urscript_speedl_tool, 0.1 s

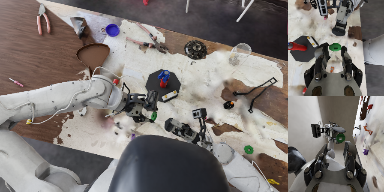R 105 711 130, -82 -27 50, -26 96 10, 53. L 33 705 157, 76 62 -18, -21 -4 -98, 36. Camera 868, 0 95 32, 100 0 0

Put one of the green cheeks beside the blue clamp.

speedl(in_tool([0.000, 0.000, 0.000, 0.00, 0.00, 0.00]), a=5) # right
rq_move(141) # right
speedl(in_tool([0.034, -0.010, 0.013, -0.01, 0.17, 0.17]), a=5) # left
rq_move(255) # left
